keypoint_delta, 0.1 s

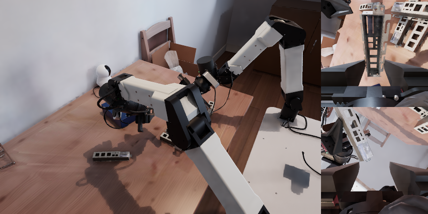R 75 479 622, -69 18 -70, 67 53 -52, 50. L -31 514 623, 49 65 57, 0 66 -75, 36. Camera 628, 0 62 78, 100 0 0

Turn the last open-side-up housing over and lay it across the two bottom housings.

R496500511501461502496477495 L509495493519443548512489491
